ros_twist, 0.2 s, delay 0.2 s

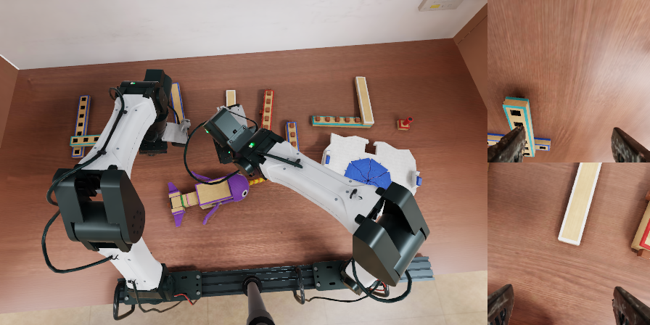R 358 36 131, 52 12 -84, 24 -97 1, 66. L 375 274 104, -1 36 -93, -99 -12 -4, 54. Camera 72 31 786, 32 -2 -95, -7 -100 0

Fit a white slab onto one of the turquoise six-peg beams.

right_twist: {linear: {x: 0.122, y: 0.007, z: -0.077}, angular: {x: -0.02, y: 0.39, z: -0.33}}
right_gripper: {position: 0.060}
left_twist: {linear: {x: 0.093, y: 0.164, z: -0.031}, angular: {x: 0.05, y: 0.03, z: -0.03}}
left_gripper: {position: 0.059}
